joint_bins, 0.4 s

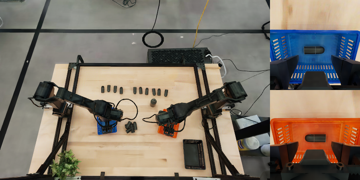R joints 15 95 54 -48 0 33, -66 -200 43, 0 0 -100, -95 31 0, 69. L joints -8 99 59 -51 -1 -19, -53 180 45, 1 1 -100, 99 16 1, 69. Camera -292 8 1031, 41 0 -91, 0 -100 0

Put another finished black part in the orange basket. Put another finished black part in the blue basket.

100 114 148 92 129 99 225 163 127 163 92 126 167 225
